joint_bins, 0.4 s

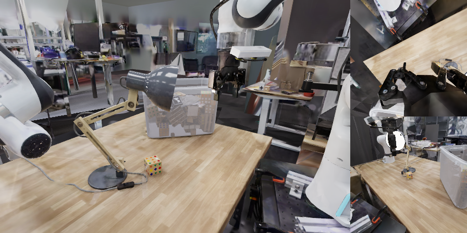R joints -15 -31 -3 -151 -1 120 23, 348 -107 321, -2 1 -100, 65 76 0, 83. Camera 283 589 505, 32 -88 -35, -94 -35 1

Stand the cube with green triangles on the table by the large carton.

120 149 119 147 125 129 125 226
